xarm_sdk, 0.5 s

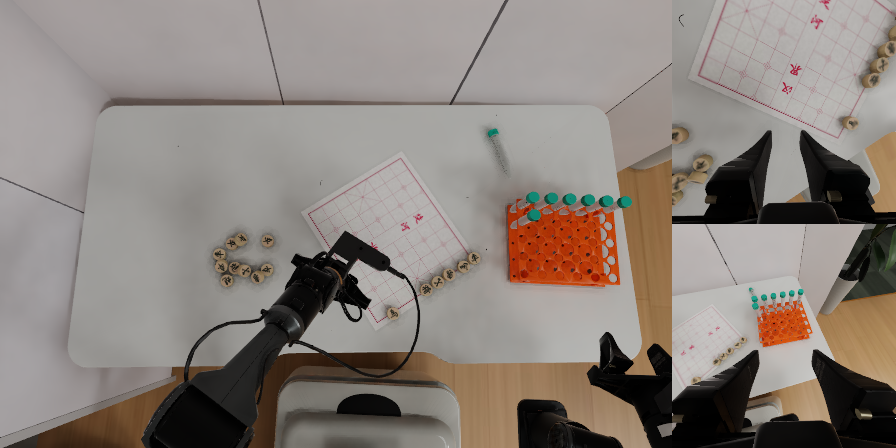R 164 -351 273, 72 -17 -67, -24 -97 -2, 67. L 291 84 73, 16 -20 -97, -55 -83 8, 35. Camera 210 92 938, 22 0 -98, -1 -100 0
right.set_servo_cartesian([163.8, -350.5, 272.5, -178.5, -47.7, -15.3])
right.set_gripper_position(572)
left.set_servo_cartesian([290.6, 84.4, 72.5, 175.0, -13.9, -32.2])
left.set_gripper_position(298)

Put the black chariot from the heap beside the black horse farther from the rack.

right.set_servo_cartesian([163.9, -350.4, 272.7, -178.4, -47.8, -15.4])
right.set_gripper_position(577)
left.set_servo_cartesian([316.9, 239.8, 77.7, 168.2, -18.8, -0.6])
left.set_gripper_position(291)
